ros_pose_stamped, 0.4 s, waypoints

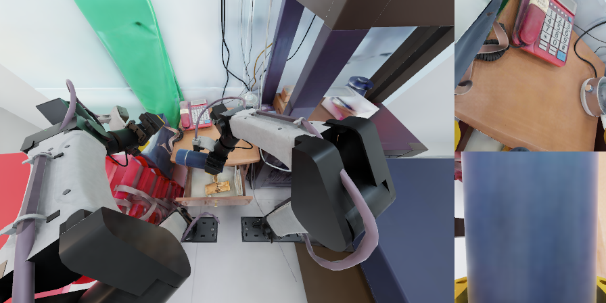R 226 71 457, -14 48 -87, 96 -16 -24, 66. L 285 267 571, 75 -20 -63, 32 -73 61, 92. Camera 0 5 914, 52 0 -85, 0 -100 -1
right_pose: {position: {x: 0.2260, y: 0.0709, z: 0.4568}, orientation: {x: -0.754, y: -0.605, z: -0.099, w: 0.236}}
right_gripper: {position: 0.0658}
left_pose: {position: {x: 0.2848, y: 0.2671, z: 0.5706}, orientation: {x: 0.858, y: 0.285, z: 0.356, w: 0.236}}
left_gripper: {position: 0.0920}

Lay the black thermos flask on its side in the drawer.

right_pose: {position: {x: 0.1977, y: 0.0381, z: 0.3926}, orientation: {x: -0.703, y: -0.688, z: -0.123, w: 0.134}}
right_gripper: {position: 0.0250}
left_pose: {position: {x: 0.2796, y: 0.3020, z: 0.5750}, orientation: {x: 0.861, y: 0.272, z: 0.430, w: 0.001}}
left_gripper: {position: 0.0918}
